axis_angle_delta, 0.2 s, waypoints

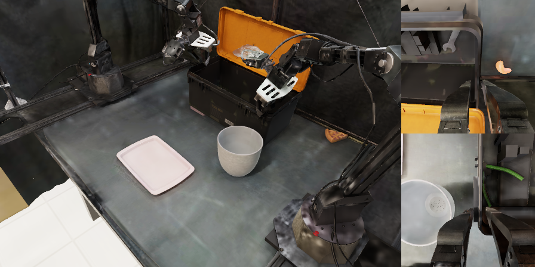R 159 -167 148, -1 39 -92, 100 4 0, 16. L 232 143 169, 33 0 -94, -3 100 -1, 15. Camera -435 -523 610, 54 55 -63, 72 -70 0

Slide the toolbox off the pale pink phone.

right position: -0.1 -0.2 -0.4; rotation: -0.97 0.22 0.07 0.6; gripper: 0.0
left position: 0.2 0.4 -0.5; rotation: 0.78 0.37 0.50 1.1; gripper: 0.0
